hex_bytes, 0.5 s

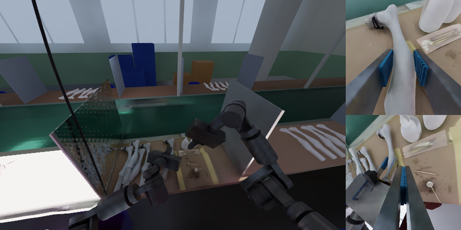R 92 458 394, -39 89 23, 90 42 -13, 0. L -5 561 419, 21 67 71, 96 1 -30, 30. Base. Camera 585, 0 57 82, 100 -1 0

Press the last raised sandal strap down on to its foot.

7E970287C8C37C386DFFF8798047858037FC807FFF800800800
